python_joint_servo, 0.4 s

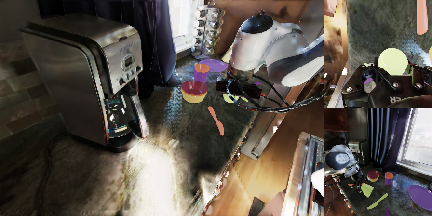R joints -31 -9 24 -156 -46 151 107, 415 -99 48, 12 -42 -90, 96 28 -1, 66. Camera 258 541 428, 52 -60 -61, -75 -67 1
arm.servo_j([-0.533, -0.163, 0.421, -2.726, -0.804, 2.640, 1.869])
arm.gripper.move(0.066)

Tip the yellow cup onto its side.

arm.servo_j([-0.573, -0.057, 0.632, -2.694, -1.305, 2.343, 2.477])
arm.gripper.move(0.025)
